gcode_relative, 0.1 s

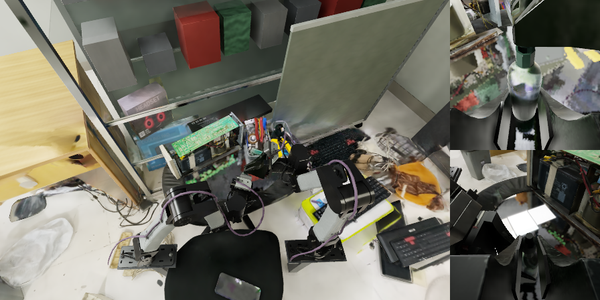R 282 -74 125, 11 99 -1, 99 -11 -2, 17. L 283 -68 34, 96 -28 -3, -28 -96 -2, 29. Camera -184 8 929, 57 0 -82, -3 -100 -2

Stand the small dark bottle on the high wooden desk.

T1 G91 G1 X-0.2 Y-0.3 Z-1.8 A0.0 B0.0 C0.0 S2.5
T2 G91 G1 X0.0 Y0.0 Z0.0 A0.0 B0.0 C0.0 S18.9
